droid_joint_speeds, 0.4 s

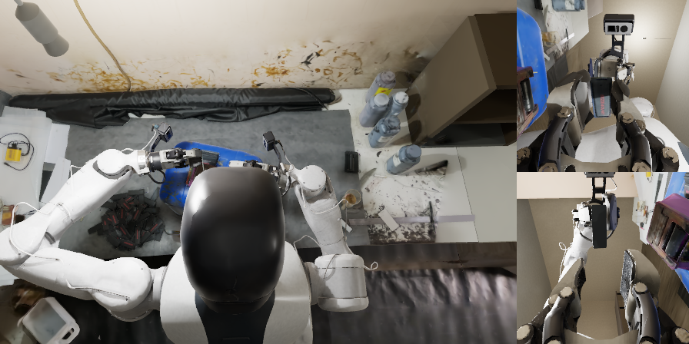R joints -80 -71 77 -123 17 30 54, 348 17 386, 26 96 -4, 1 -4 -100, 39. L joints 11 -17 3 -105 -74 -17 -45, 387 123 390, 17 -98 -11, 1 -11 99, 20. Camera 11 -43 1351, 31 -2 -95, -3 -100 1

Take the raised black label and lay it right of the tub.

[0.01, -0.15, -0.20, 0.03, -0.11, -0.02, -0.14, 0.67, 0.32, -0.13, -0.22, 0.06, -0.02, -0.21, 0.01, 0.94]
